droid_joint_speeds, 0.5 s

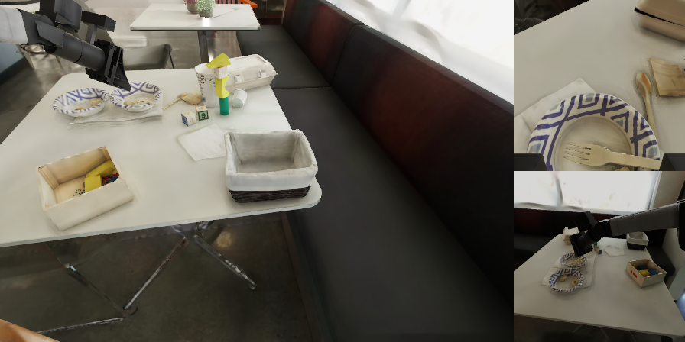R joints 5 152 133 -20 14 11, 663 21 76, 77 -18 -62, -23 -97 1, 27. Camera 102 -530 410, 70 18 -69, 28 -96 3

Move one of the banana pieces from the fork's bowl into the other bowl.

[0.00, 0.15, 0.16, -0.02, -0.01, 0.00, 0.64]
